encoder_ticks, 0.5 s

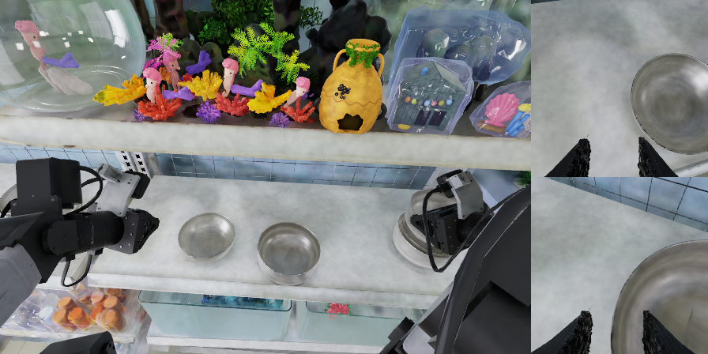R joints -55 68 42 -46 -49 -67, 235 -342 137, 73 27 -62, 33 -94 -1, 34. L joints 10 46 31 -34 24 19, 246 201 133, 66 -30 -69, -35 -93 7, 33. Camera -83 -4 555, 73 -5 -68, -5 -100 2
1421,2826,2527,1523,1486,1288,34,2157,2568,2397,1663,2320,2261,33

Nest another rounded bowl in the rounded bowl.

1421,2826,2527,1523,1486,1288,34,2359,2652,2486,1631,2442,2446,34
